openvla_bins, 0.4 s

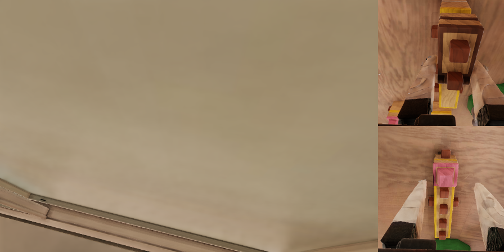R -207 118 917, -17 45 88, 6 -88 46, 49. L -51 -54 1006, -1 45 89, 99 16 -7, 31. Camera 952, 0 -46 -89

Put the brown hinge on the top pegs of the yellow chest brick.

128 128 128 128 128 128 126 128 130 129 128 128 128 0
